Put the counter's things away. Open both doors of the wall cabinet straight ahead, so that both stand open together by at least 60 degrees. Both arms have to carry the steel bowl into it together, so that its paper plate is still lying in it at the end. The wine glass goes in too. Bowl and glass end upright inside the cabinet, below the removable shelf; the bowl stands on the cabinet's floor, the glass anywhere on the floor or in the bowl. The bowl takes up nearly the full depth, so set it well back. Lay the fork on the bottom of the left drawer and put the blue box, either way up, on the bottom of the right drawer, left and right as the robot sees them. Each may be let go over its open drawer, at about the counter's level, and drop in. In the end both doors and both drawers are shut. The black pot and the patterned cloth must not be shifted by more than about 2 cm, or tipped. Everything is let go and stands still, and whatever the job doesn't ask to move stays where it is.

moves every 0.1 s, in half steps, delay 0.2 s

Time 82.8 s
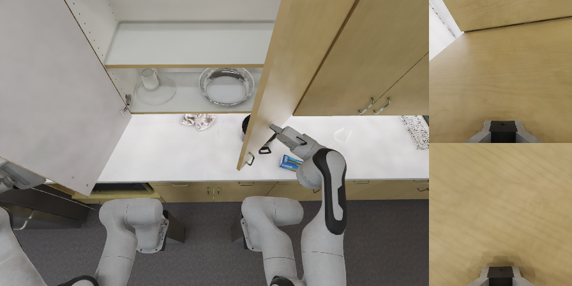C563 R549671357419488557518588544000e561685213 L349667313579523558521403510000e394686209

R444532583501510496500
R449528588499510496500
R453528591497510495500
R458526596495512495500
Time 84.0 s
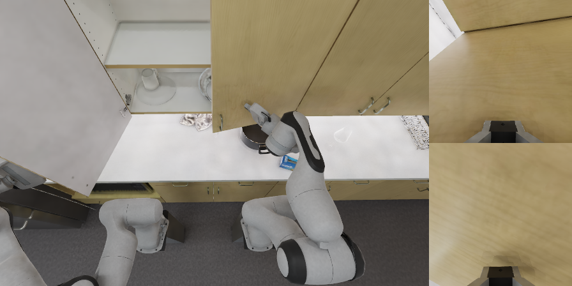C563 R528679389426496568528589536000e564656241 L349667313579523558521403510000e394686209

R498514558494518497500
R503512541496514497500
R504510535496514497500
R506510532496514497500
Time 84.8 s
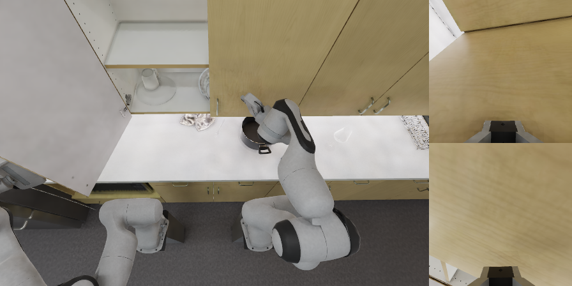C563 R525681401432500573531590529000e561649253 L349667313579523558521403510000e394686209

R508510524498512498500
R506510523498512500500
R508510522498512498500
R509512518498510498500
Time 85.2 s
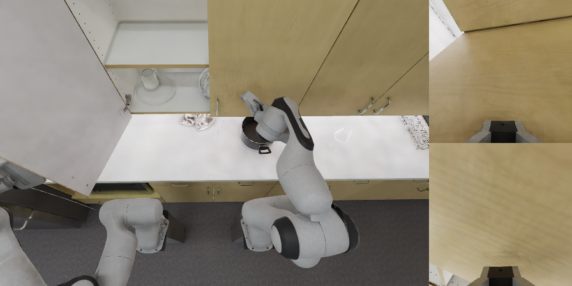C563 R525681403434501575532590528000e561649255 L349667313579523558521403510000e394686209

R510510514498510498500
R510510510498510498500
R511510508498510498500
R511508506498508498500
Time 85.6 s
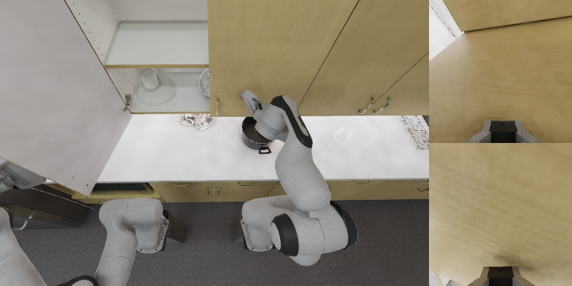C563 R525681405434501575533591527000e560648257 L349667313579523558521403510000e394686209

R511508506500508498500
R511508506500506500500
R509506506
R509506504
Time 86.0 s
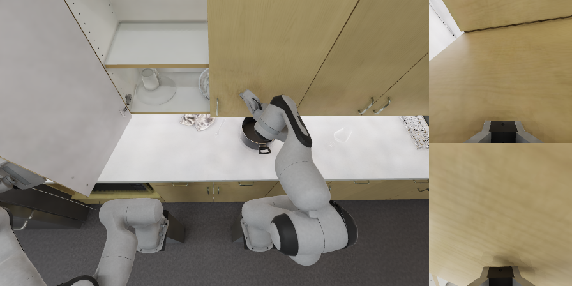C563 R525681405436502577534591526000e560648257 L349667313579523558521403510000e394686210

R509506504
R507506493
R507504483
R517510460501506496500
R528512436501508494500
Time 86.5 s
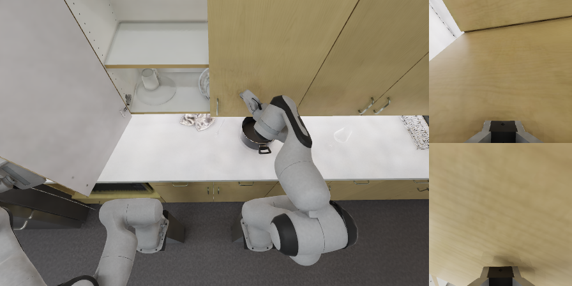C563 R525681405436502577533591526000e560648257 L349667313579523558521403510000e394686210

R545520419500512488500
R559526409501516484500
R560526415501516484500
R568534425501518482500
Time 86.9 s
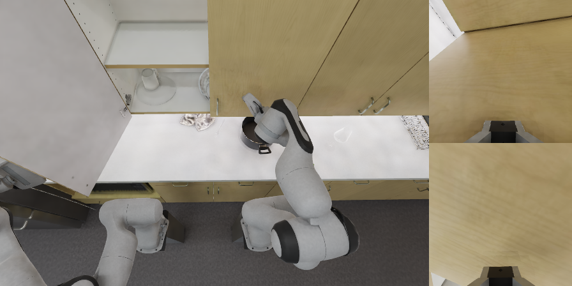C563 R529683401441505580538590523000e561650252 L349667313579523558521403510000e394686210

R577540437502520478500
R583546446500522476500
R587550455498524475500
R588550461497524473500
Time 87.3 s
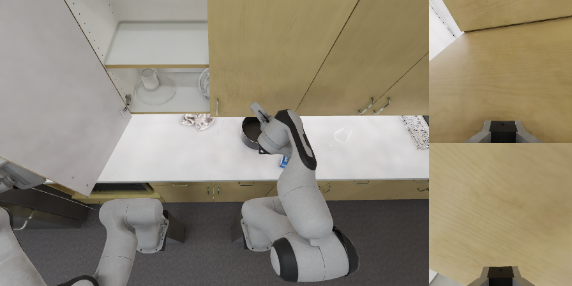C563 R539687393451509587548586518000e560655242 L349667313579523558521403510000e394686210

R588550465497524473500
R589548469497524473540
R589548471497524473540
R590548474496524475540
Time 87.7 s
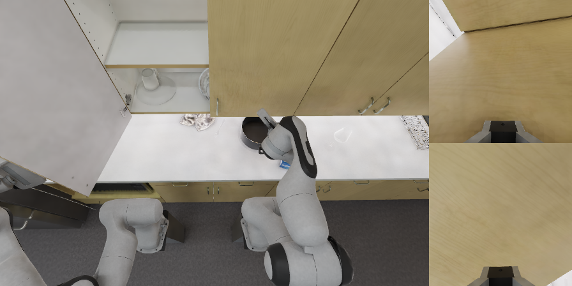C563 R552694390465516592560580509004e556658238 L349667313579523557521403510000e394686210

R563536477497516481540
R565536479497516483532
R569538480495518481520e479498506
R580544482494520479500e473494515
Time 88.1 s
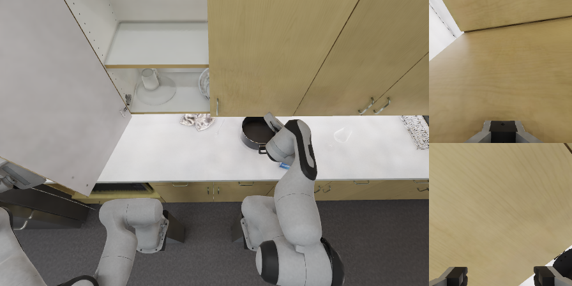C563 R565700388478521595569572500066e550658238 L349667313579523557521403510000e394686210

R566538485495516483500
R569540488495516483500
R575542487493516482500
R586546487493520481500
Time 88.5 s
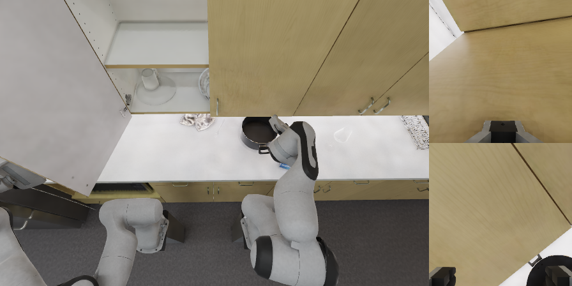C563 R575704386490525596575565491078e547657240 L349667313579523557521403510000e394686210

R569538488495516485500
R571538490493514484500
R574536493493514482500
R585538493493514481500
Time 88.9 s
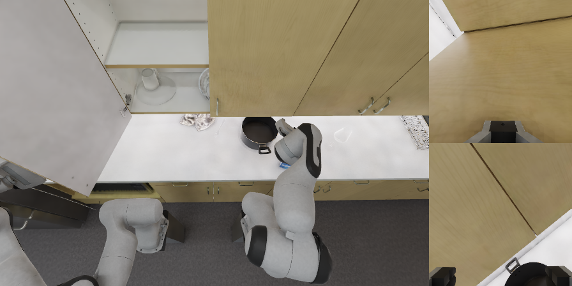C563 R587710384501529596580558482078e543655245 L349667313579523557521403510000e394686210

R570530496495512485500
R571530499495510485500
R575532499495510485500
R586534499495512483500
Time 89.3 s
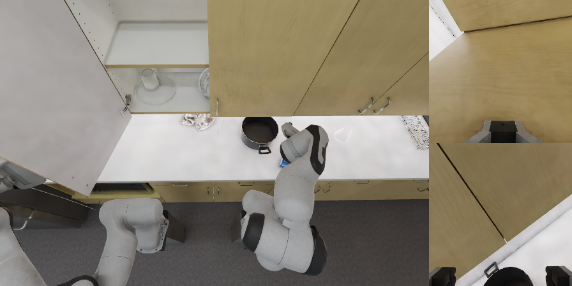C563 R598715382511533594583549473078e540652251 L349667313579523557521403510000e394686210

R571528501496510487500
R573530501496508487500
R577532502496508487500
R587536500495508485500
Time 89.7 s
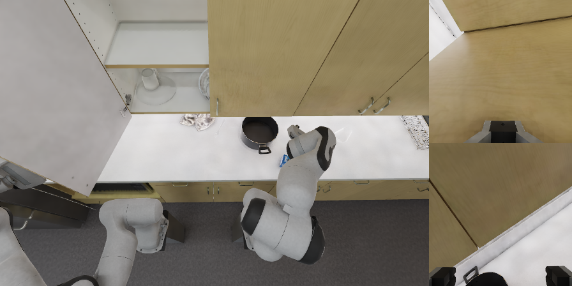C563 R609720380520535592584541466078e540649259 L349667313579523557521403510000e394686210

R573530501496506487500
R577532502496506487500
R579532500497506485500
R590534498497508485500
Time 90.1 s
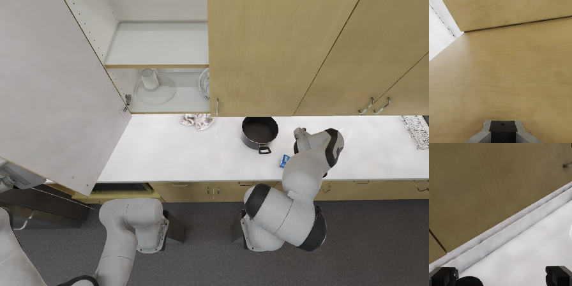C563 R620724379527537589585534460078e542646268 L349667313579523557521403510000e394686210

R575528499498506487500
R579530500498506487500
R583532501498506487500
R594536499499506486500
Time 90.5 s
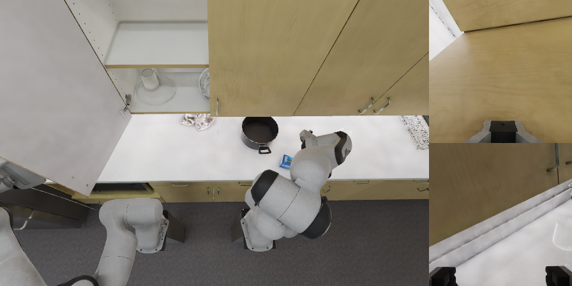C563 R630729378533537587586526456078e547644276 L349667313579523557521403510000e394686210

R579530500500504488500
R583532501500504488500
R587534502500504488500
R595536501501504486500
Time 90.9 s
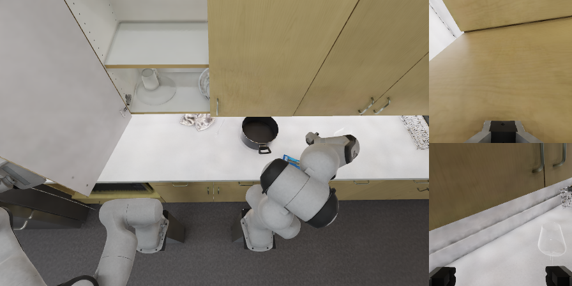C563 R640733378537537585586520453078e553643282 L349667313579523557521403510000e394686210

R581530502500504488500
R584534505500504488500
R586534509501502486500
R596536511501502486500
